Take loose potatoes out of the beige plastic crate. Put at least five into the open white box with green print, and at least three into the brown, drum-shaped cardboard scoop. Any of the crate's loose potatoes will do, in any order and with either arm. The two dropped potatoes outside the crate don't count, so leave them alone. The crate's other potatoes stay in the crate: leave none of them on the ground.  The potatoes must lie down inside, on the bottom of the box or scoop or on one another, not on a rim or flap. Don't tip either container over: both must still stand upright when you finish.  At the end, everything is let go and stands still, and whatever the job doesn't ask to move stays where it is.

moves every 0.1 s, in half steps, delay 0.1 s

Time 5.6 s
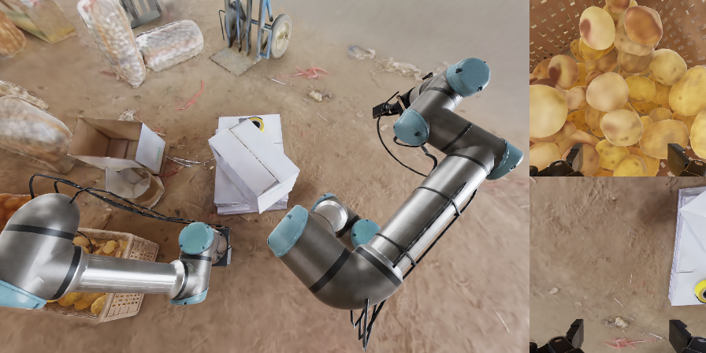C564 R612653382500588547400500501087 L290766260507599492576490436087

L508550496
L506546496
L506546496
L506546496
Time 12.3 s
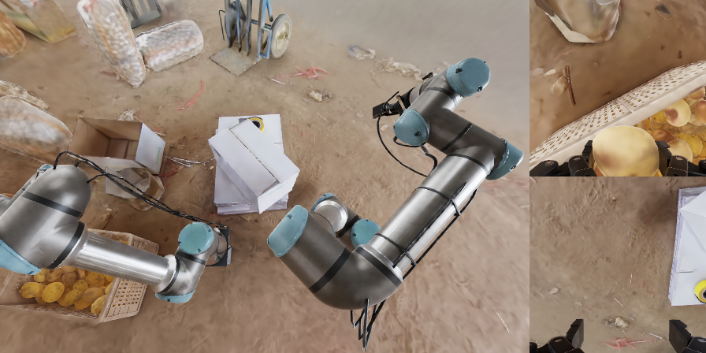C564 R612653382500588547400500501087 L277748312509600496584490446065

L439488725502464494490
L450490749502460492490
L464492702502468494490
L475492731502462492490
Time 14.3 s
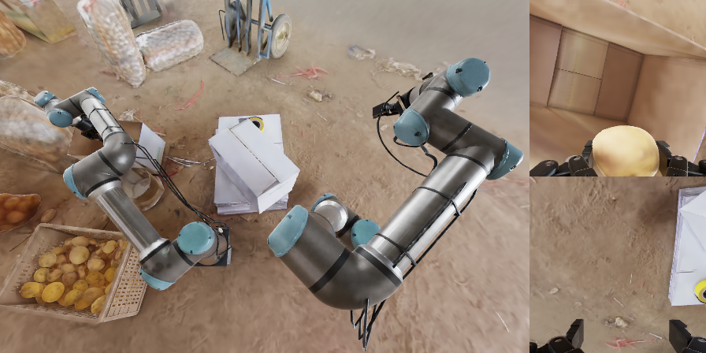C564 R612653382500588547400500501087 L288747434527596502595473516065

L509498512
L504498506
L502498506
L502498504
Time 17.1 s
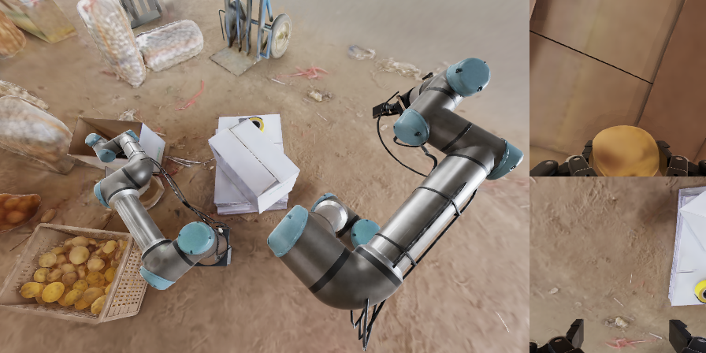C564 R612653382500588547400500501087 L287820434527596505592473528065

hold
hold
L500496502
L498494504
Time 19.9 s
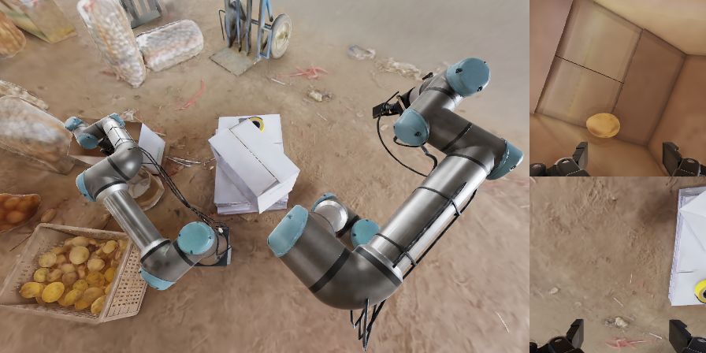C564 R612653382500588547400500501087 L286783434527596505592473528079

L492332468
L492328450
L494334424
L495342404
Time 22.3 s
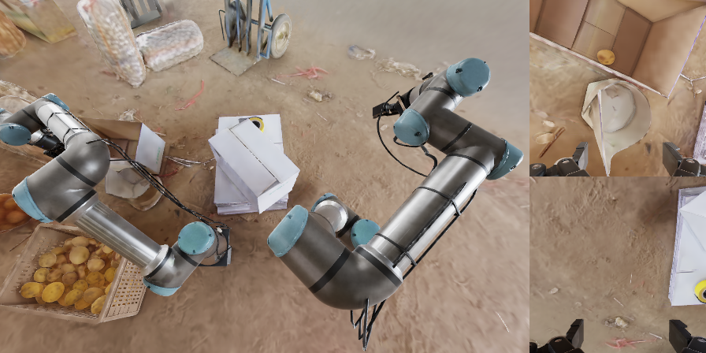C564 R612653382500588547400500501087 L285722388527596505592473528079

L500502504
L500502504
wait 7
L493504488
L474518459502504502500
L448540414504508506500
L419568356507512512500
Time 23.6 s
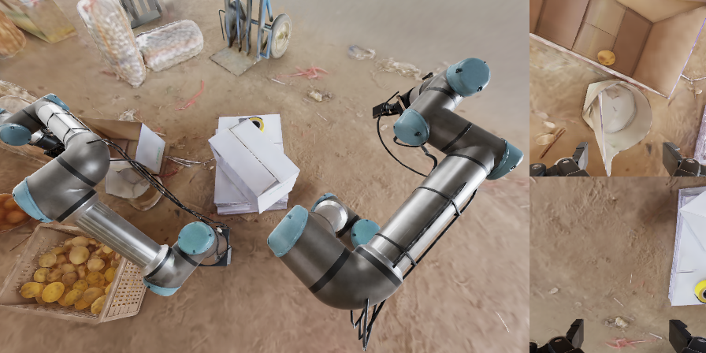C564 R612653382500588547400500501087 L283722387526596505592473528079

L398596295509518516500
L415580324507516514500
L411592280507518516500
L413604238505522520500
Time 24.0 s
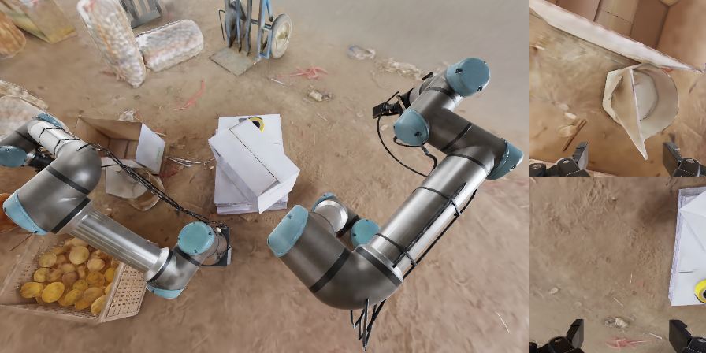C564 R612653382500588547400500501087 L273732368522597506595477521079

L433584281503518516500
L439598235503522518500
L460570300501516514500
L470586253501520516500
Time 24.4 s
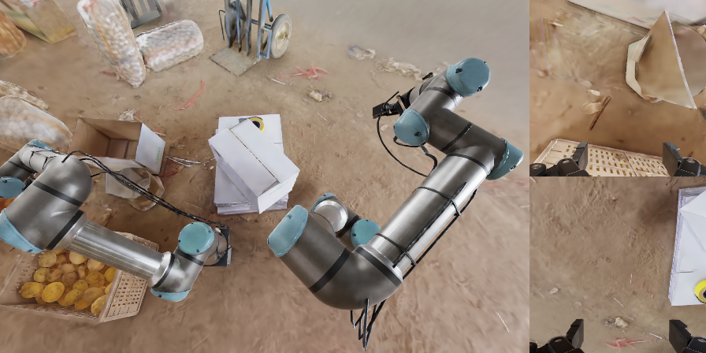C564 R612653382500588547400500501087 L263745336515599507598485512079

L481564311501514512500
L492578260499518516500
L509588225497522516500
L511572271497518514500
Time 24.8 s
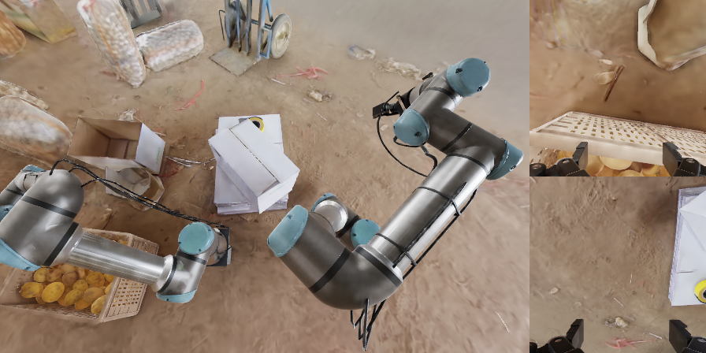C564 R612653382500588547400500501087 L260755310509599506599490505079

L528576250495520514500
L544574252493520514500
L539556306492516510500
L549554311492516510500
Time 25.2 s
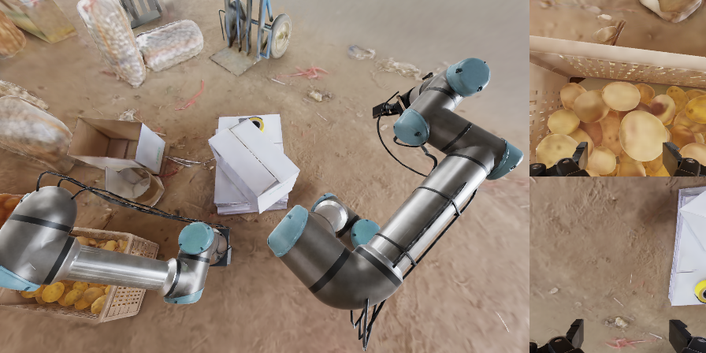C564 R612653382500588547400500501087 L263763284504600504600496497079

L548544337492514508500
L544534368494510506500
L532522406496508504500
L521512443
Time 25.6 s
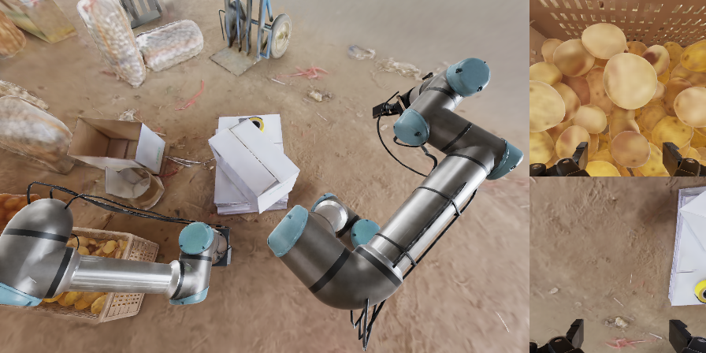C564 R612653382500588547400500501087 L268769264501600500600499491079

L513504469
L507500484
L506498490
L504498494
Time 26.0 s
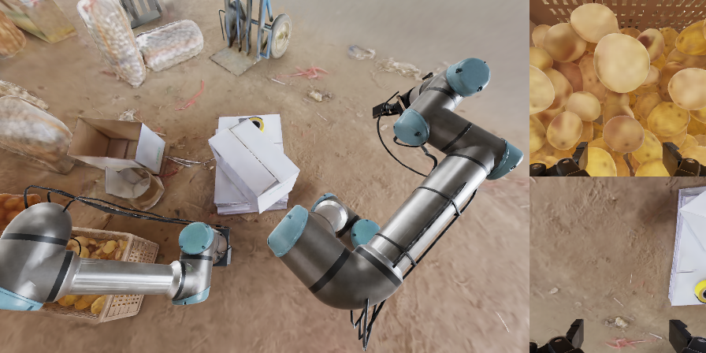C564 R612653382500588547400500501087 L270771259500600500599500490079

L502498496
hold
hold
hold
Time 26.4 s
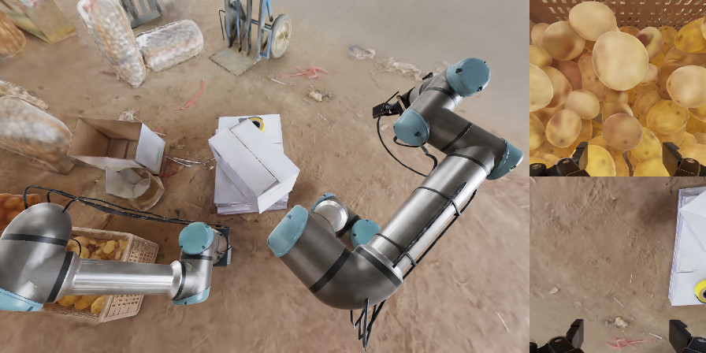C564 R612653382500588547400500501087 L270770258500600500599500490079

hold
L500512502
L500524500
L500536500
L502546500
L502552500
L502554500
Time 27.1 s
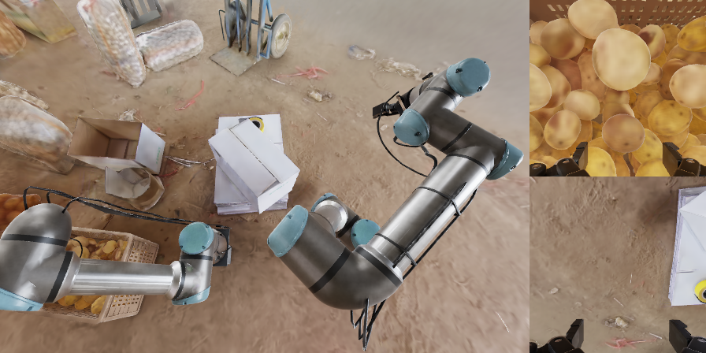C564 R612653382500588547400500501087 L270774258500600500599500490079

L502554500
L502556500
L502556502
L502556502
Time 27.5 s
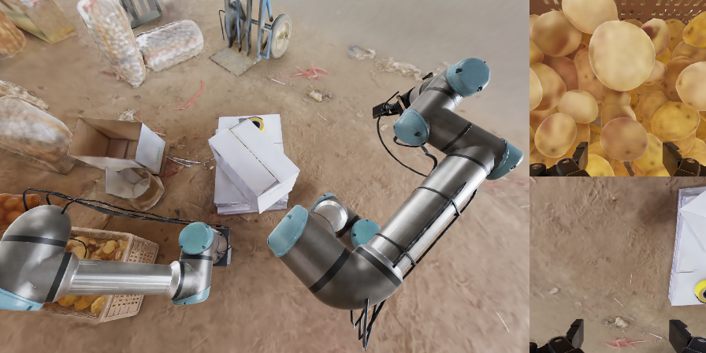C564 R612653382500588547400500501087 L270780258500600500599500490079

L502552502
L502544502
L502536500
L502526500
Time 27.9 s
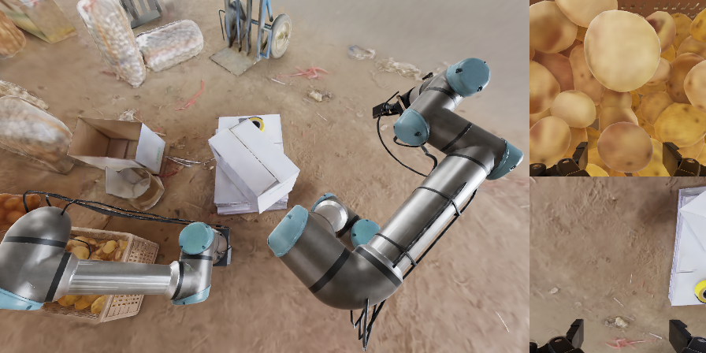C564 R612653382500588547400500501087 L270784258500600500599500490079

L502520500
L502514502
L502512502
L502508502500500500460
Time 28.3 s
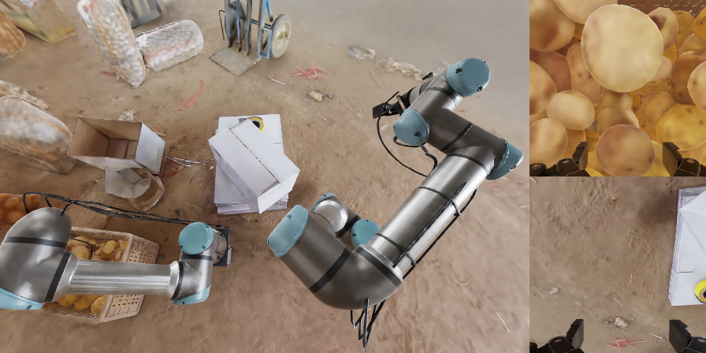C564 R612653382500588547400500501087 L270787258500600500599500490079

L502508502500500500460
L502506500500500500460
L502506500
L502506500500500498460
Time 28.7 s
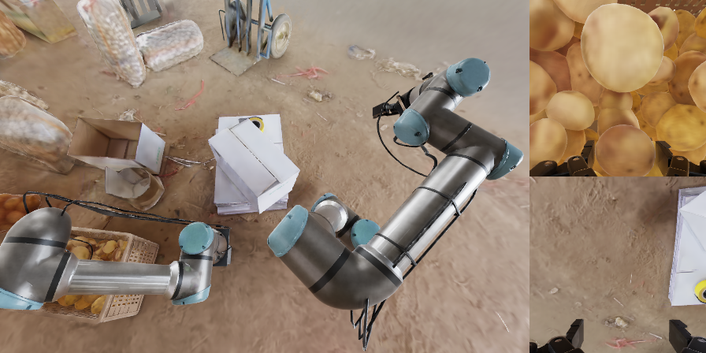C564 R612653382500588547400500501087 L270787258499600500599501490063

L502506500500500498460
L502506500500500498460
L502506500500500498460
L502504500
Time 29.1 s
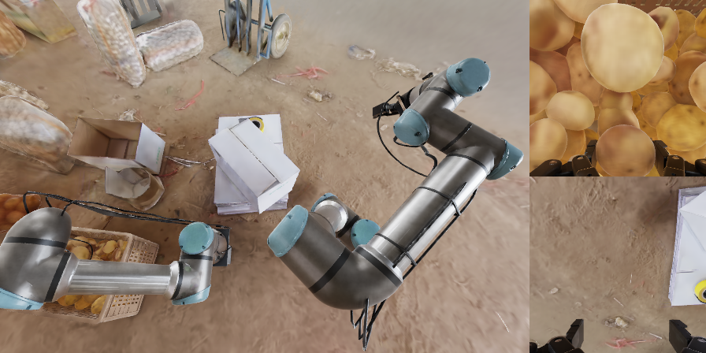C564 R612653382500588547400500501087 L270787258500600500599500490060

L502504500
L502504500
L502504500
L502472504
L502440506
L499398528
L494360550
L490350585
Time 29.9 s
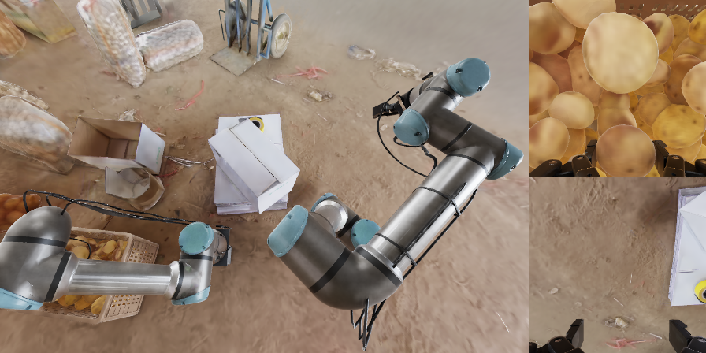C564 R612653382500588547400500501087 L270780260501600500599499490060

L489348611
L491384595
L487388609
L486390619
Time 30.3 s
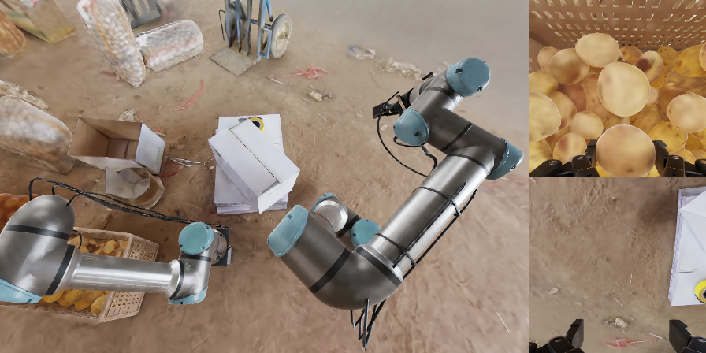C564 R612653382500588547400500501087 L270766270501600500599499490060

L486396623
L486400623
L488424593
L491446563
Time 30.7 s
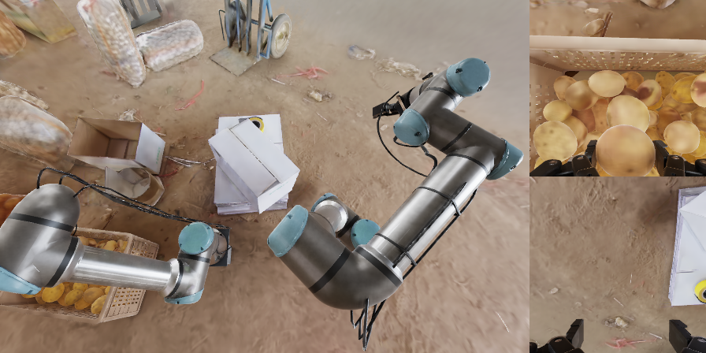C564 R612653382500588547400500501087 L268753286501600500599499490060

L494466536
L495480518
L496486510
L496490504
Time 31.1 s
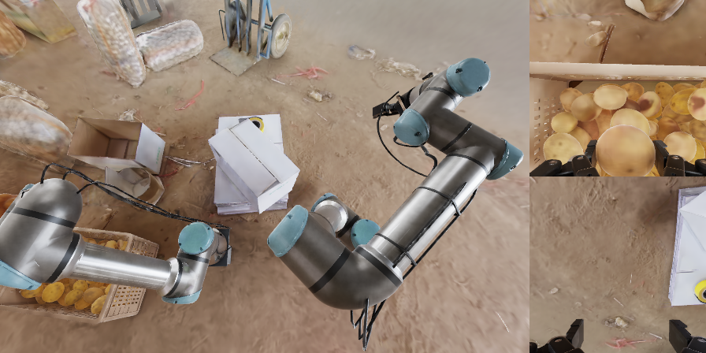C564 R612653382500588547400500501087 L268750290501600500599499490060

L498494500
hold
hold
hold
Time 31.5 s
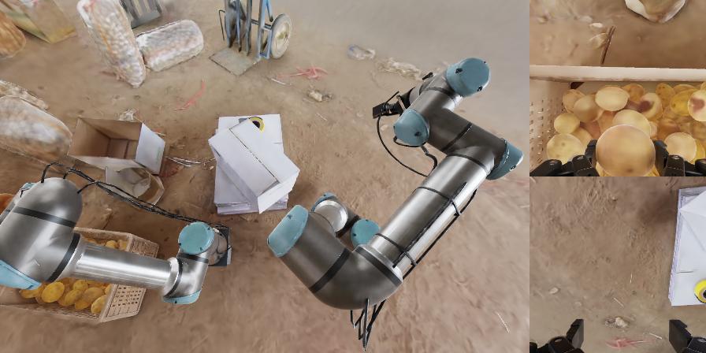C564 R612653382500588547400500501087 L267749291500600500599500490060

L500502498
L500502498
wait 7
L495502512500498500490
L478500545502496500490
L453496598502490502490
L428492664502486502490
L409490733504480502490
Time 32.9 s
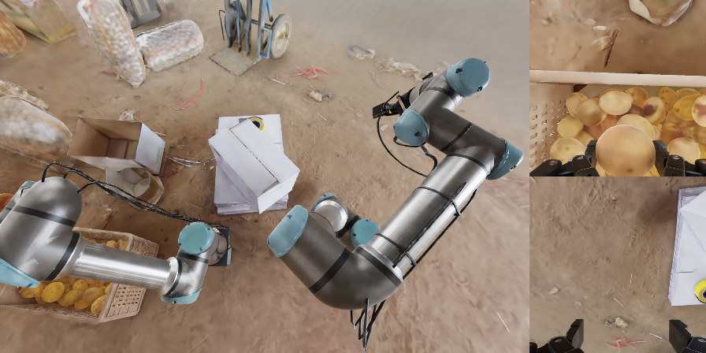C564 R612653382500588547400500501087 L263749297500600500600500492060

L428492700502482500490
L428490748504480500490
L436490795504476500490
L454492745504480500490
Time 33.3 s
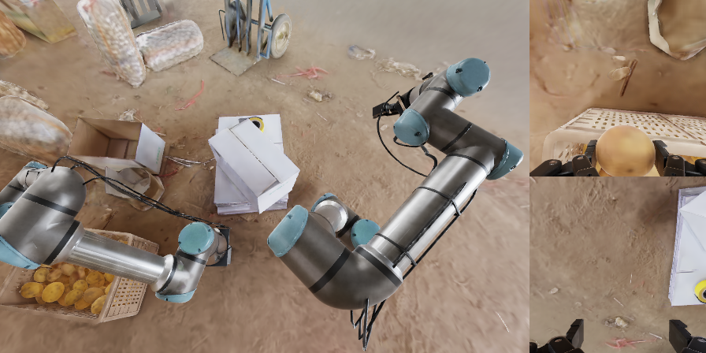C564 R612653382500588547400500501087 L253748325499600501600501501060

L466494796504476500490
L483496721504482500490
L497496772504478498490
L504498708502484498490
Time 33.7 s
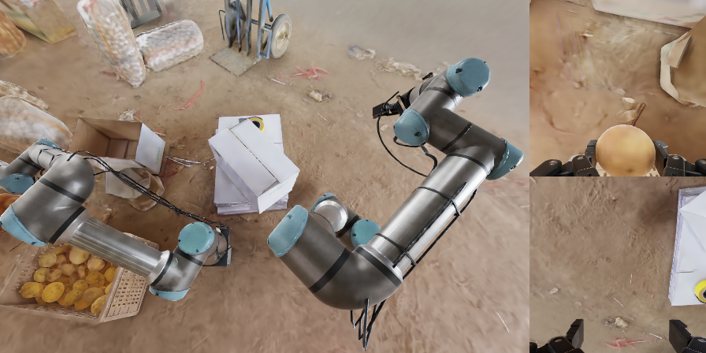C564 R612653382500588547400500501087 L249747356499600503600501510060

L523498763504480498490
L524498701502484498490
L546500748504480498490
L569502777504478498490
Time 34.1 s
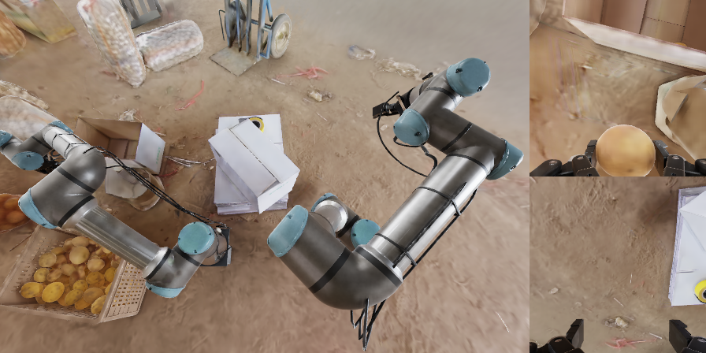C564 R612653382500588547400500501087 L250747381500600504599500517060

L563502725504482498490
L580502736504482498490
L589502722502482498490
L590502704502484498490
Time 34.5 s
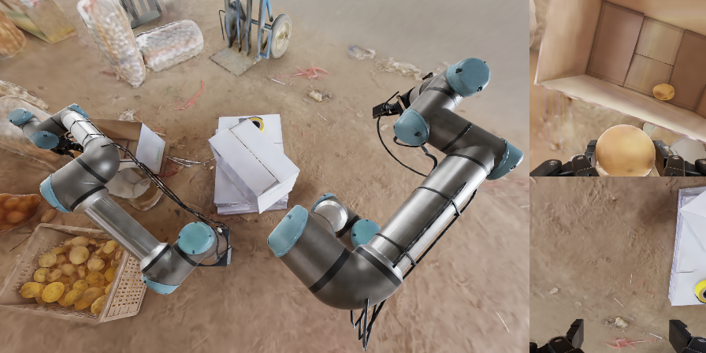C564 R612653382500588547400500501087 L258747410500600505597499525060

L580502662502486498490
L557502609502490498490
L537502564502494498490
L520500535
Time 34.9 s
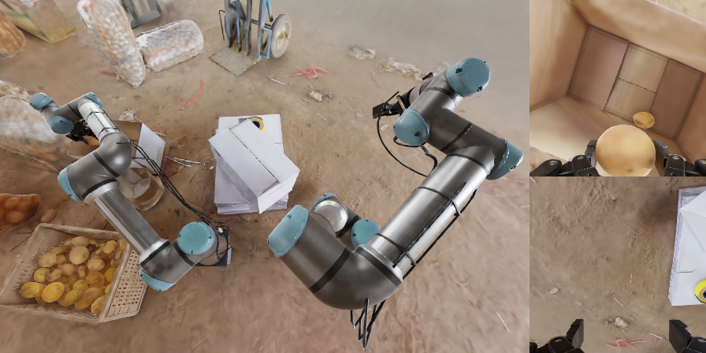C564 R612653382500588547400500501087 L267747431500600506595498530060

L511500517
L506500510
L504500506
hold
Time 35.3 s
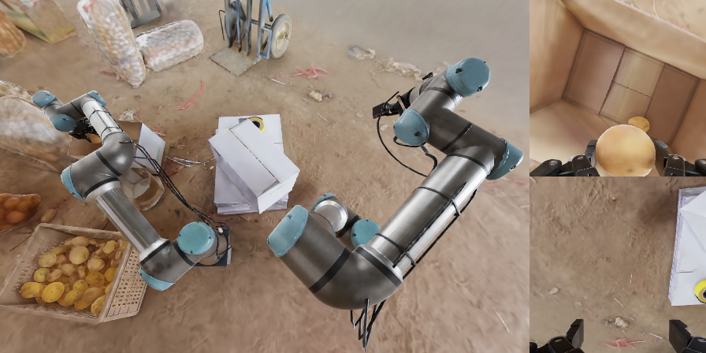C564 R612653382500588547400500501087 L269748434501600507595497531060

hold
hold
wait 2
L494540504
L487644515
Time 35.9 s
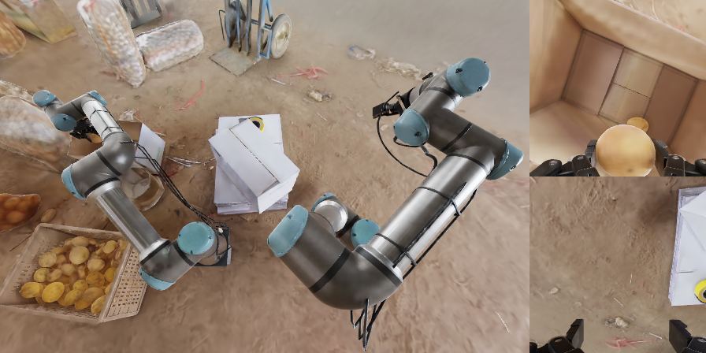C564 R612653382500588547400500501087 L269748434501600507595497531060

L483776521498502500490
L487756519
L491702512
L502760502
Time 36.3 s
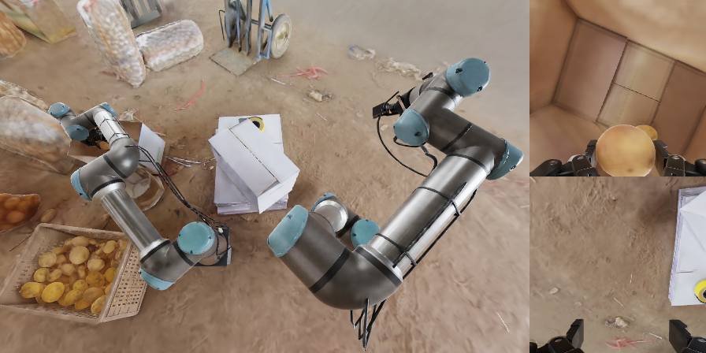C564 R612653382500588547400500501087 L267771436501600506595497531060

L512804491500502498490
L514760489
L517734485
L513654487
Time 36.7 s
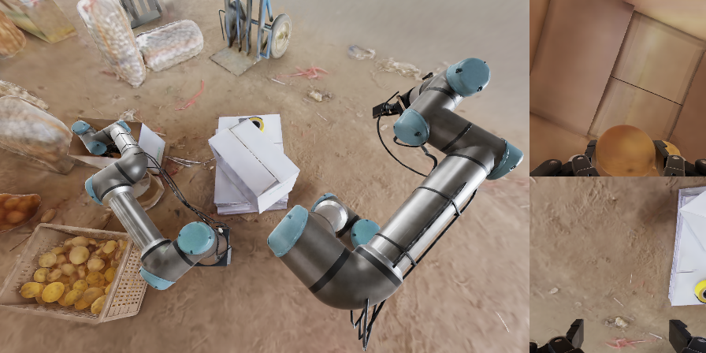C564 R612653382500588547400500501087 L268806436502600506595496530060

L508596492
L504552494
L502524498
L500510498
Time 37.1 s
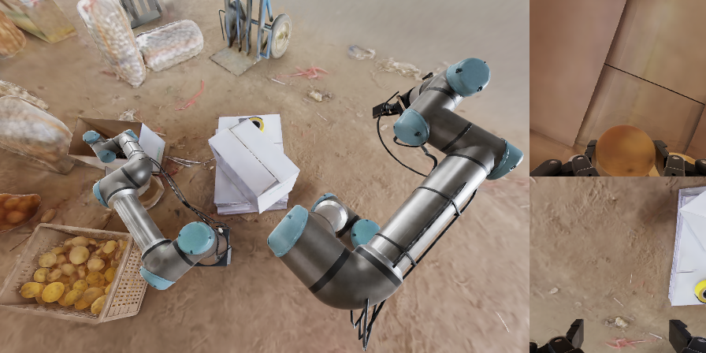C564 R612653382500588547400500501087 L270817435502600506595496530060

L498504500
L498502498
hold
hold
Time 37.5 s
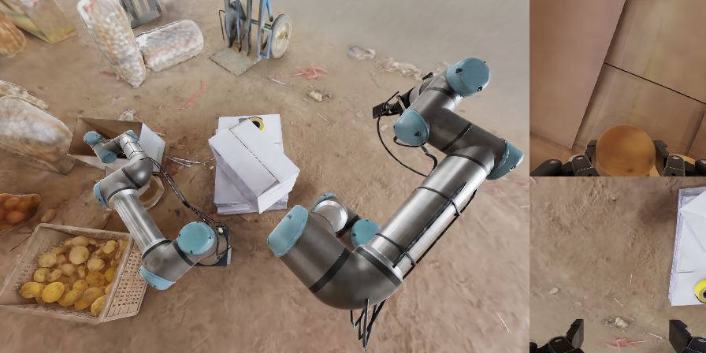C564 R612653382500588547400500501087 L270818435502600506595496530060

hold
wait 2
L500498500500500500514
L502498500500500500514
L502498502500500500514
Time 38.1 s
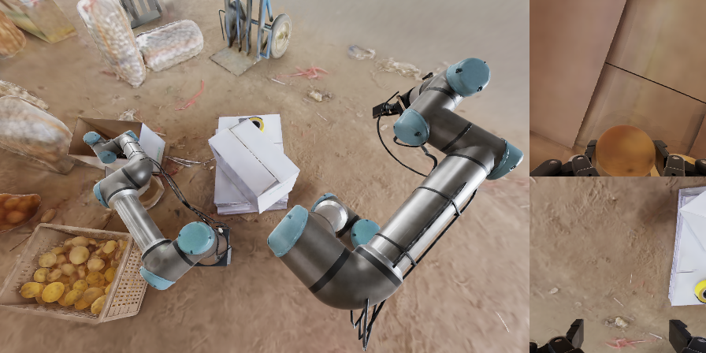C564 R612653382500588547400500501087 L269818435502600506595496530060

L500498502500500500514
L500496504500500500514
L500496502
hold
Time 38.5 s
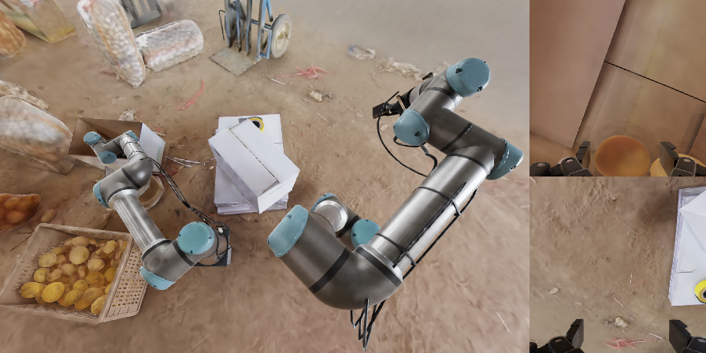C564 R612653382500588547400500501087 L270818434502600506595496530074

hold
hold
hold
hold
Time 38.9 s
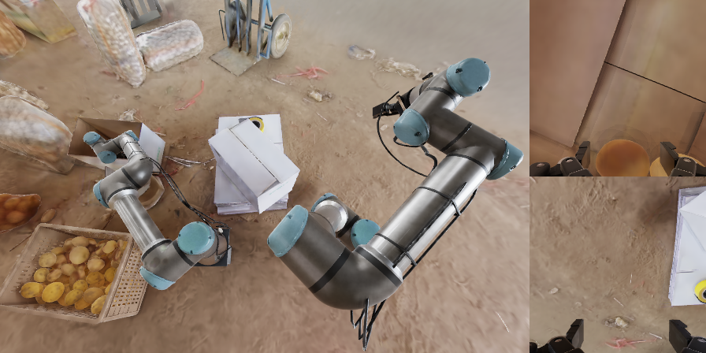C564 R612653382500588547400500501087 L270818434502600506595496530074

hold
L506472502
L512442501
L522400503
L530366503
L536342502
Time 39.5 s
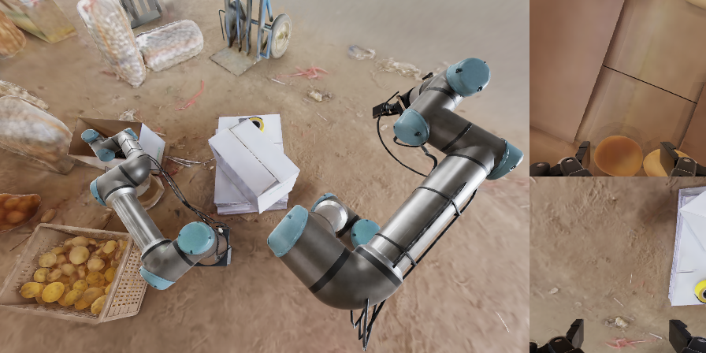C564 R612653382500588547400500501087 L271811435502600506595496530074

L540328502
L542322500
L534364498
L534362498
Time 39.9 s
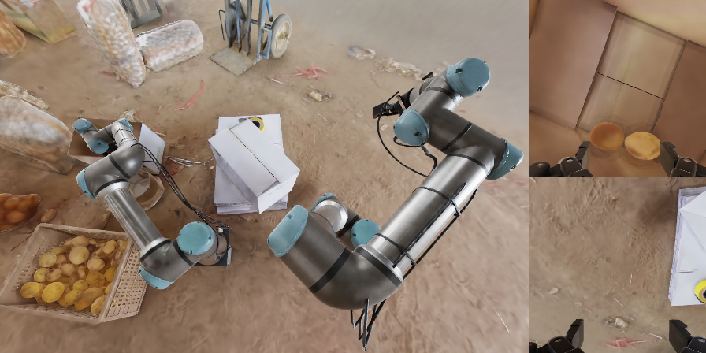C564 R612653382500588547400500501087 L275791436502600506595496530074

L535362484
L537350470
L537344444500500500512
L538342422500500500512
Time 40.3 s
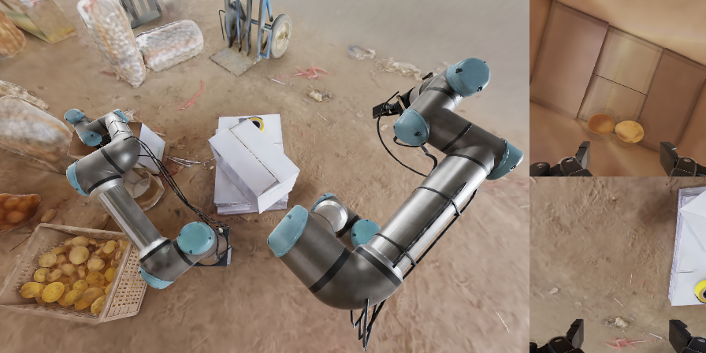C564 R612653382500588547400500501087 L280772434502600506595496530074

L537350400500500500512
L526388415500500500512
L526394407
L525398397
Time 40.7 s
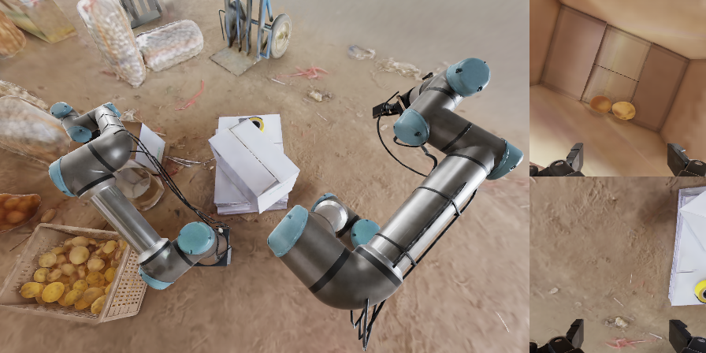C564 R612653382500588547400500501087 L284755424502600506595496530087

L526392383
L528386367
L527386357
L521414387
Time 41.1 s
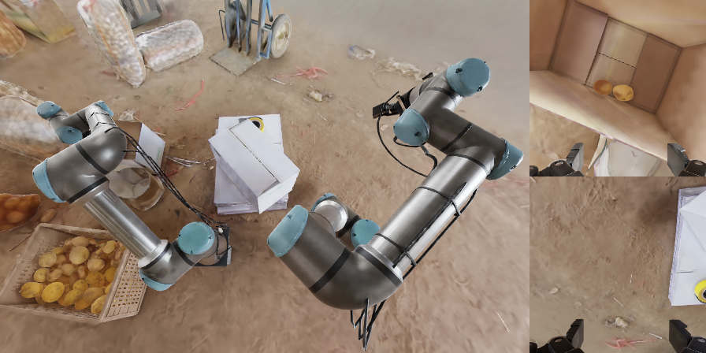C564 R612653382500588547400500501087 L286743412502600506595496530087

L519426397
L517434405
L515454427
L510468449
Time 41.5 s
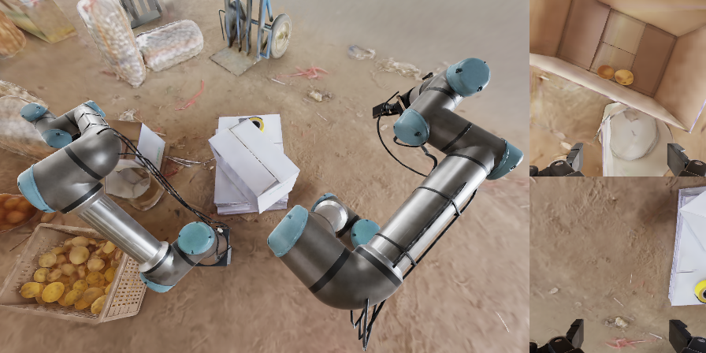C564 R612653382500588547400500501087 L289732399502600506595496530087

L506484468
L503494482
L502498490
L500502494
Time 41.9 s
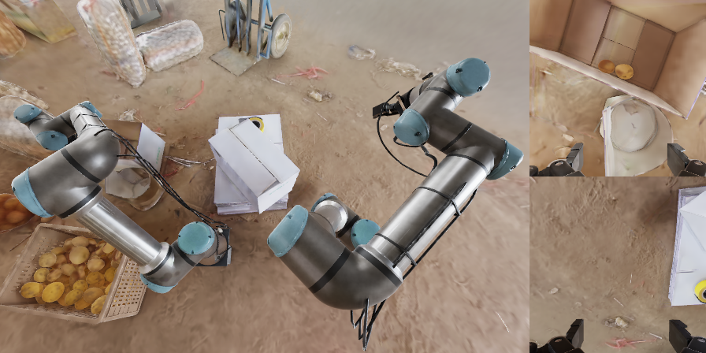C564 R612653382500588547400500501087 L290729395502600506595496530087

L500502496
hold
hold
hold
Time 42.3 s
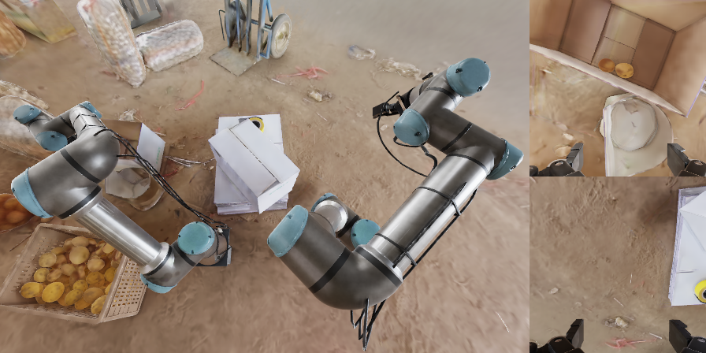C564 R612653382500588547400500501087 L290729394502600506595496530087

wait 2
L495504488
L482516453500504502500
L463532400500508504500
L446550334500512506500
L435568267498518508500
L448558302498514508500
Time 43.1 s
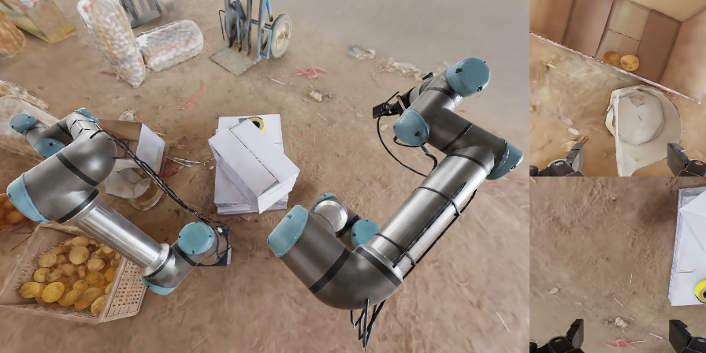C564 R612653382500588547400500501087 L286733384501600506596497527087

L454568258498518508500
L468576217498522510500
L479562267498518508500
L497572226496520510500
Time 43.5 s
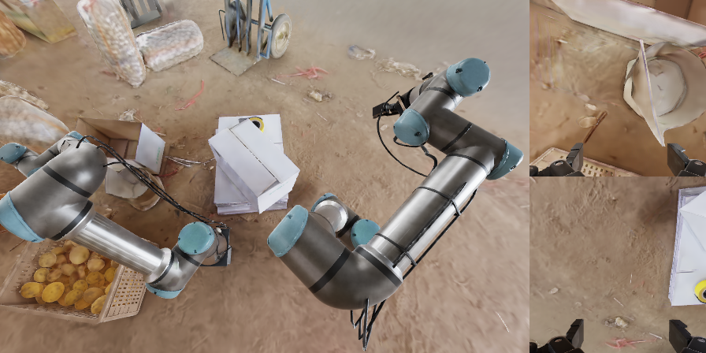C564 R612653382500588547400500501087 L280742355499600506598500520087

L504552298496516506500
L522560259496518508500
L545566228494520508500
L543554278494518506500
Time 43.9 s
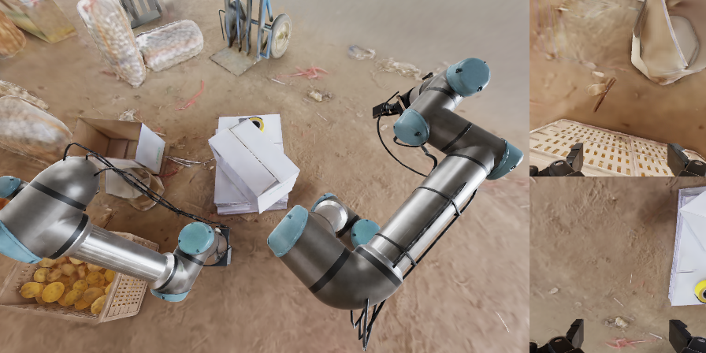C564 R612653382500588547400500501087 L280750322496600504599504511087

L562558259494518508500
L579556264492520506500
L567542315494514506500
L576540322494514504500
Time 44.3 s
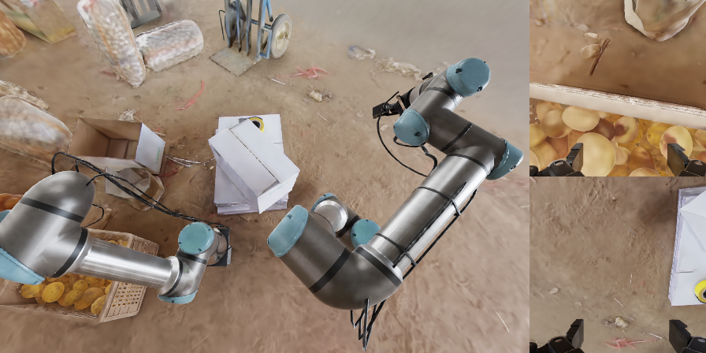C564 R612653382500588547400500501087 L288757293493600502600507503087

L573532348494512504500
L562526379496510504500
L546518416496508502500
L528510449
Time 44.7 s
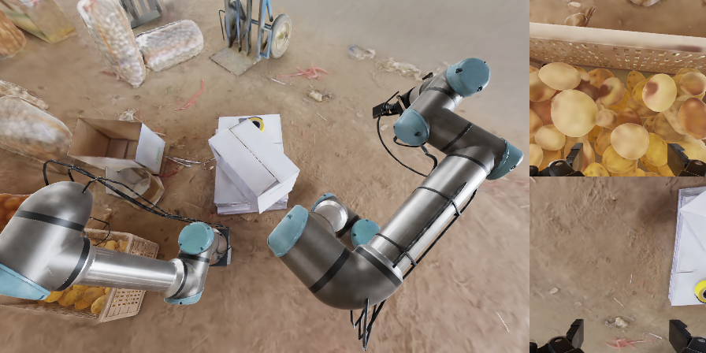C564 R612653382500588547400500501087 L296761276492600501600508498087

L515504473
L505502486
L502500494
hold
